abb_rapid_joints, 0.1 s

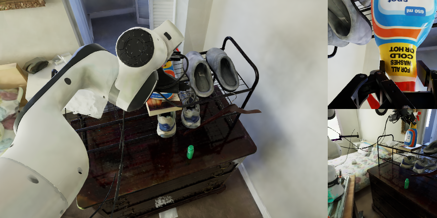R joints -78 -33 78 -113 49 151 -26, 696 113 527, 74 1 -67, -7 99 -7, 51. Camera 145 3 997, 58 10 -81, 19 -98 1
MoveAbsJ [-77.6,-33.2,77.8,-113.2,49.1,150.6,-26.2], vmax, fine, tool0;
g_MoveTo 51.2;

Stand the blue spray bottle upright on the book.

MoveAbsJ [-76.8,-31.1,78.5,-113.7,49.9,152.5,-28.0], vmax, fine, tool0;
g_MoveTo 14.3;
